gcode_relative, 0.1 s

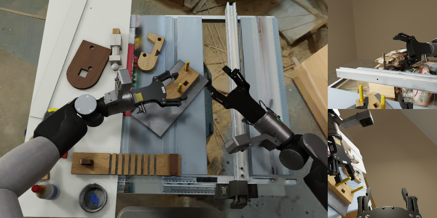R 506 -106 168, 71 70 8, 29 -39 87, 69. L 532 -5 65, 32 -95 -7, -95 -32 1, 70. Camera 172 32 909, 33 0 -95, 1 -100 0

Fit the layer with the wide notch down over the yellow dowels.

T1 G91 G1 X0.0 Y0.0 Z0.0 A0.0 B0.0 C0.0 S70.4
T2 G91 G1 X-3.9 Y9.2 Z3.8 A0.0 B0.0 C0.0 S70.4
